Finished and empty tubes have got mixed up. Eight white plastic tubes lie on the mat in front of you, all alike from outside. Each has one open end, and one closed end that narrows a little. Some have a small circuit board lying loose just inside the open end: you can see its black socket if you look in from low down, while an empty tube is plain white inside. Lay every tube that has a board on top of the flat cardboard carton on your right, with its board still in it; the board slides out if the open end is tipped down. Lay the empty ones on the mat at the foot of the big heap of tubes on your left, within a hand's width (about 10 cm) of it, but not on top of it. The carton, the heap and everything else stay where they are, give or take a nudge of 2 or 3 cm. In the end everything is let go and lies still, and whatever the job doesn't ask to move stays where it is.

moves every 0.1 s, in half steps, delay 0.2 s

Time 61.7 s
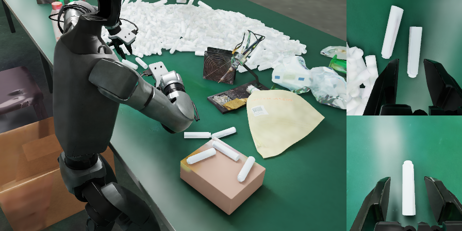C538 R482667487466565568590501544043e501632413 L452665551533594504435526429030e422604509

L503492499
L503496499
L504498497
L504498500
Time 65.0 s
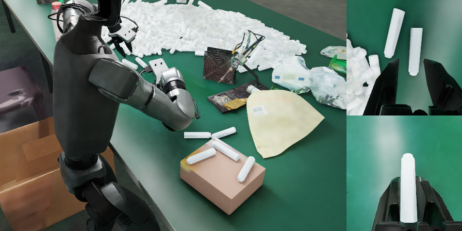C538 R482665488466565568590502544017e502631413 L453663551533594504435526429030e421603509

hold
R508496488500504500490 L515500474490500497511
R514492476502510501490 L534500450479500496511
R514486467501514503490 L544500430471498495506
R506488479501508503490 L529502452479498496500
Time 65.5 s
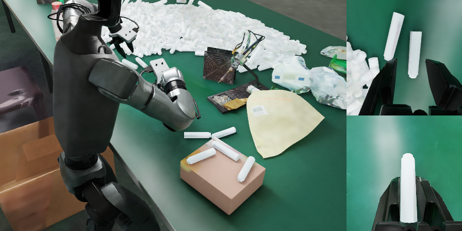C538 R484664487467565569591501542017e502631412 L455663548534594501434524429038e421602509

R513486471501512503490 L530502450479496496500
R522486457503520504490 L538502443478496495500
R526482444502526505490 L548502428472496493500
R514482462503516504490 L530502448479496496500
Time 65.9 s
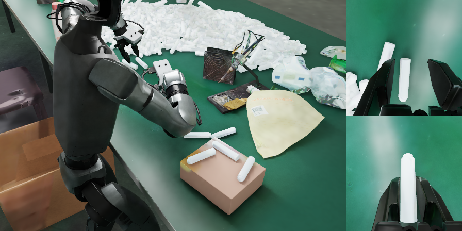C538 R487663482473565571594502534017e502632406 L461663539536593489436516425040e420601509

R516482463504516502490 L532502449480494495500
R522486455504522502490 L539500444479492492500
R529486443503528504490 L548500430476492490500
R519486462504518502490 L536500446481494493500
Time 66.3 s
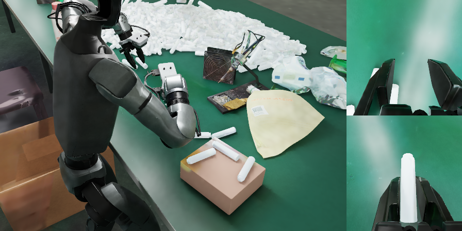C538 R491660474481563575598504521017e501633398 L467664529538590478438507422040e421600509

R519486462504518502490 L537500445483494494500
R522488457502522501490 L542500438481492493500
R525488445501528503490 L548502426478492491500
R516490463501518503490 L536500446484494492500
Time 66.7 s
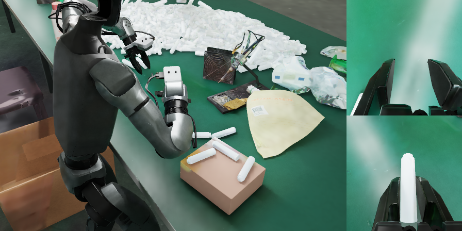C538 R496658466491562578600504507017e498634389 L473665519543585471442501419040e421600509

R519490462502518501490 L537498445486492493500
R522492457502522501490 L540500437484490492500
R524492447501528503490e462504461 L546502422480490490500
R516492463502520501490e472504475 L534498445486492493500
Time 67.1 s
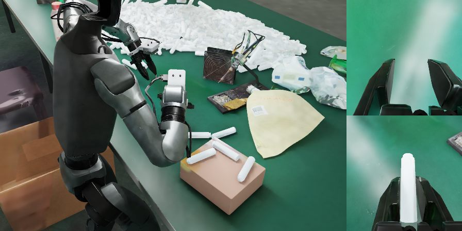C538 R500656458502561579600505494017e494634382 L479666510548581466446496416040e422601509

R518494464500520500490 L531500444487490494500
R519496458499522502490 L537500436487488494500
R522496448499528502490 L544500421485488490500
R514496462499520502490 L531500444489492495500e508522502
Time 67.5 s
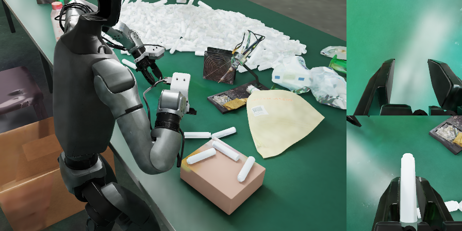C538 R504654451513560579598506479017e488634377 L486666500554576463452492413040e425602510

R515496465500520500490 L528498445490490493500e508526502
R515498461499522502490e477484470 L539494439493488492500
R518498451498528504490e471480465 L550488422491486487500
R512496468499518502490 L531494444493490492500
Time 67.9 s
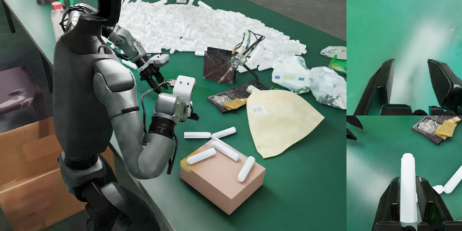C538 R508653444525560576594505465017e483634372 L491667489559572463458488410040e427606510

R511496470501520503490 L528494445495488493500
R515498461499524502490 L536494437495486493500
R517498453499528502490 L539496419493486492500
R510500467499520502490 L525496450496488494500
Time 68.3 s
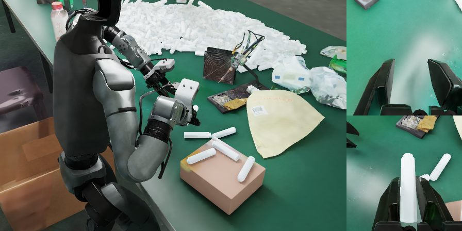C538 R511652438535560572588505453017e479631368 L498667479565568466464488407040e432610510

R510500467499520502490e479482480 L525494450498486495500
R513500462498524504490e477480479 L531492442501484494500
R516500454498528504490 L535492421499486493500
R519498454501532503490 L535494430503480495500
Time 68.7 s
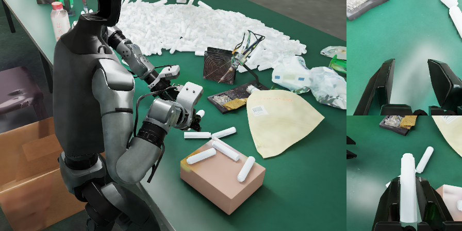C538 R514651431545560566580505441017e475630366 L504668469570566472472489405040e439617508

R520500447498536504490 L535494430504478496500e558558451
R514500454498530504490 L531496446504480497500e547548454
R513500451498534504490 L524496465505484498500
R518502442496540504490 L522494473506488496500
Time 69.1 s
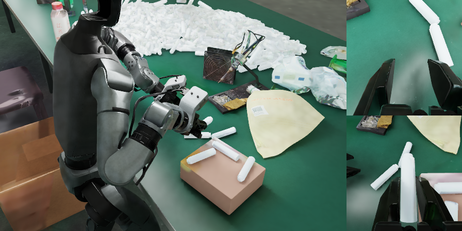C538 R518650423557560556567504426017e470629363 L510667455574564479481490402040e450625502

R521502437496544504490e480486490 L516494468505490498500
R519502436497546505490 L515492470505490498500
R520504434496548507490 L514492471504492497500
R519504436496548507490 L514494471504492497500
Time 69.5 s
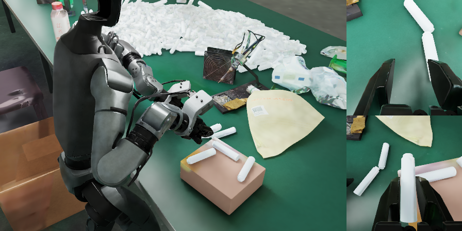C538 R523648414569561540548503412017e468628362 L513668449575565488489495401040e456630495

R516508437495546506490 L514494471503492499500
R516510437495546506490 L515496470504492500500
R513520439496546509490 L515496470504492500500
R510532445496544509490 L514498471504492500500
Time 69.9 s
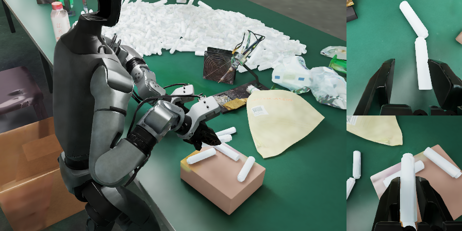C538 R527647404577562518522502402017e467627362 L515668445576565495495498400040e460632489

R504544462496530509490 L509496482503494499500
R499548475495516506490e483510507 L504494491
R496546485496506504490e480506504 L502494492
R494540490 L501492489
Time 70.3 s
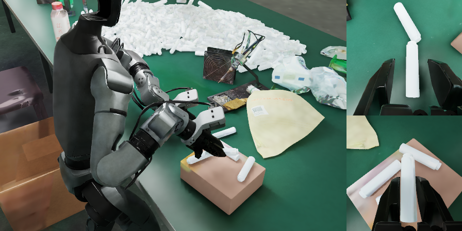C538 R530651397577564501500502400017e466630364 L517668441575566500500501400040e464633483

R493534492 L501492489
R493530492 L499492488
R493522492496502504514 L498494490
R493514492496502504510 L499494493
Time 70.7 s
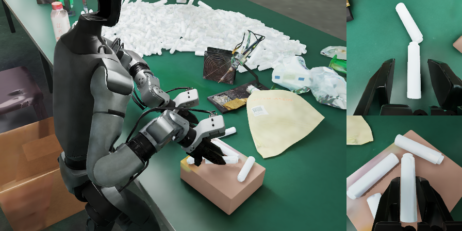C538 R530656396577564500498502400017e464632365 L517668442575566501501501400040e464633483

R493512492496500504506 L500496496
R492510494
R492510494
R492508494
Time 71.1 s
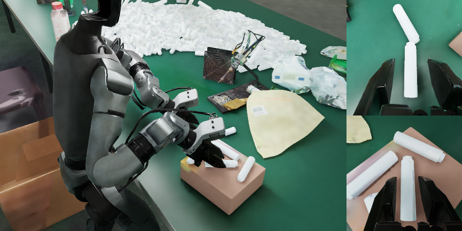C538 R530657396577564499498501400027e464632366 L517668440575566500500500400040e464633483

R496506496
R496504498
R498488499
R498472499
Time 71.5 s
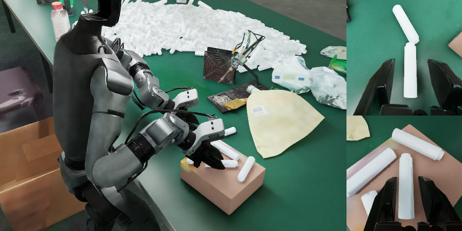C538 R529658395576565498498500400027e463632365 L517667440576565500500500400040e464633483

R499474502
R499474502
R499476502
R499474502
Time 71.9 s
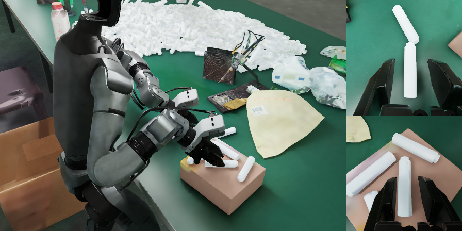C538 R529655395576565498498499400027e465630364 L517667440576565500500500400040e464633483

R499478502
R501480503
R502482501
R502482501
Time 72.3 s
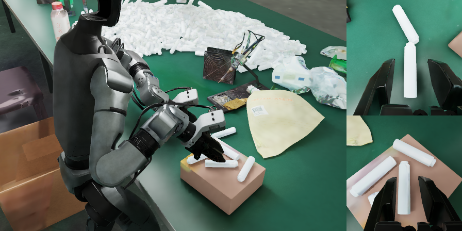C538 R529651395576565498499499400027e467628363 L517667440576565500500500400040e464633483

R500482500
R500484500
R500490500e503484490
R500496500e501488494
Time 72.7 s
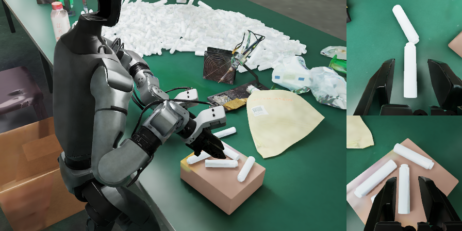C538 R529648395576565498499499400027e468626362 L517667440576565500500500400040e464633483

hold
hold
hold
hold
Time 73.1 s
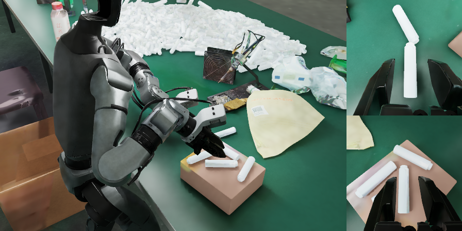C538 R529648395576565498498499400027e469625361 L517667440576565500500500400040e464633483

L503514499
L504528500
L506538501
L505536503
L503528504
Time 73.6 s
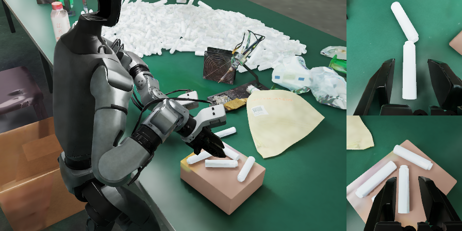C538 R529648395576565498498499400027e469625361 L518670440576565500499500400040e464634482

L501520503
L499510502500500500469
L499506502500500500469
L499504502500500500482
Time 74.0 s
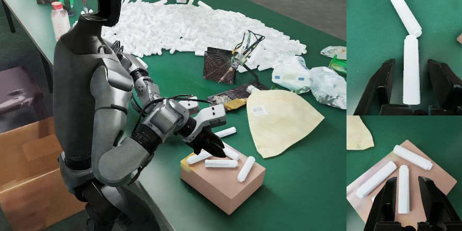C538 R529648395576565498498499400027e469625361 L518674440576565500500500400034e463635481

L499504502502498501493
L499504502502498501493
L499504502502498501493
L499490502
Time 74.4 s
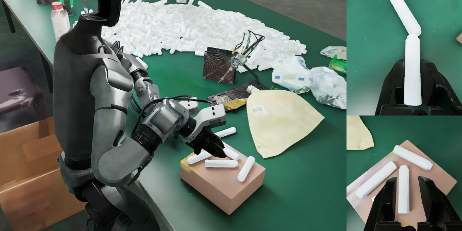C538 R529648395576565498498499400027e469625361 L518674440576565500500500400017e463636481

L499474502
L498450499
L501432498
L501450498
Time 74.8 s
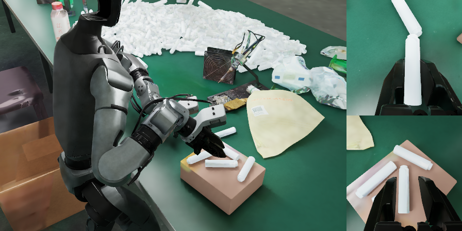C538 R529648395576565498498499400027e469625361 L518672440576565501500501400017e463635481

L499476497
L500492500
L502494501
L502494501
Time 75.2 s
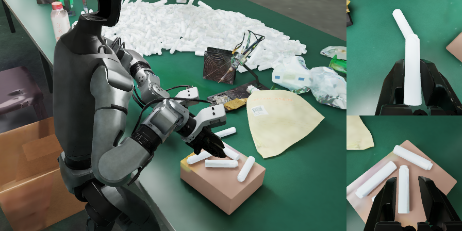C538 R529648395576565498498499400027e469625361 L518666440576565501500501400017e465632482

L502494501
L503494499
L503496499
hold
hold
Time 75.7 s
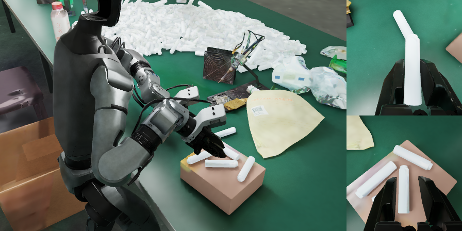C538 R529648395576565498498499400027e469625361 L518665440576565501500501400017e465632483

hold
R512502529499490497515 L497498514497498501490
R524506555497480496515 L495496529496494503490
R531512572493474496509 L493494537496492503490
R527520572491474500500 L489496548496486504490
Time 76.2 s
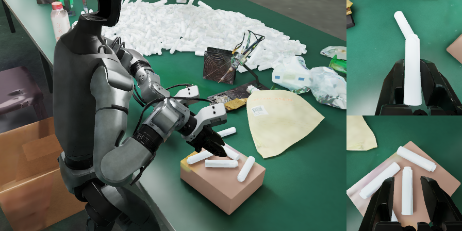C538 R530647398577564502502500400036e471625362 L518665442576565501501500400017e465632484

R525524571492474503500 L486496560494482504490
R523526570491474504500 L483496570494480504490e461508537
R515520546492482503500 L487496543495488502490e469510522
R511524546493484505500 L488496546495488502490
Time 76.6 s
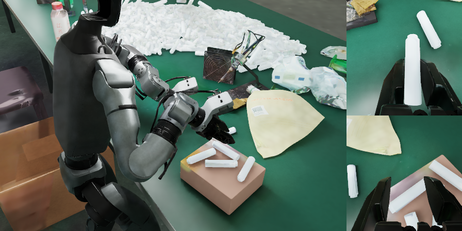C538 R536649412576563513518498402041e482628367 L516664452574567507511499401017e461631489

R515526555494484508500 L489496562496484500490
R520528571494480508500 L483498579495478502490
R511526546494486508500 L487498549493486501490
R507528539494490508500 L487498547493486501490
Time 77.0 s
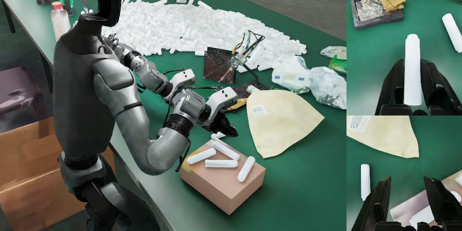C538 R539652422573566520529497404041e490629373 L514663463572568514521497402017e455631495

R508524542495490511500 L486500558493482501490
R512524553495488511500 L483500579495476502490e453502521
R507520535496490509500 L487498552495484502490e466508510
R503516526496494507500 L488496555496486500490
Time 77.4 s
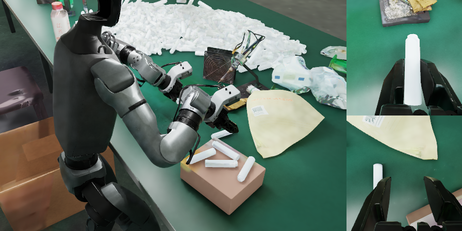C538 R541657431567571523536497407041e495631380 L512663474570569520532495405017e449630499

R504508520496496503500e505510525 L487496565497482501490
R506504523498496504500e507512530 L480502580497476501490
R506500514 L487502552496484500490
R510496512498498499500 L486502558497482501490
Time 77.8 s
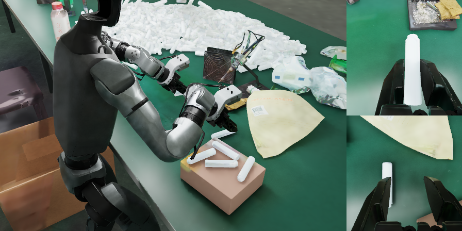C538 R540661436561575525540498408041e498632385 L509663485567570526542494409017e443630502

R508498515500496500500 L484502568497478501490e469502504
R507500521499496502500 L477504585497474501490e464502504
R504500518 L485502562498482499490
R504500518499496502500 L486496564501480498490
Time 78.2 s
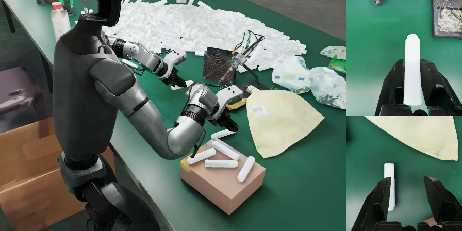C538 R541662437559577524540498408041e498632387 L507663496563571532552492415017e438628504

R504502518 L480500571500478500490
R504502522499496502500e504508527 L474502588501472503490
R504500518e501508525 L482502563499480502490e483506498
R506498514499498502500 L480504562500478500490e485512495
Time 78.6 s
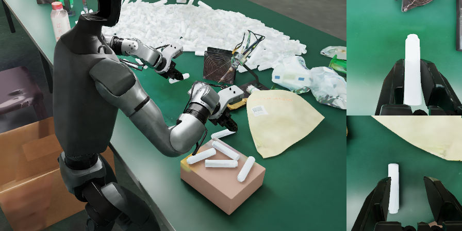C538 R541664440557579524541498409041e499633390 L504663507559570540562492422017e434628505

R509496513499498502500 L477504573502476501490
R505500521 L474498592506472501490
R504498518500496500500 L479500568504480502490
R504500520499496502500 L478502565504478502490
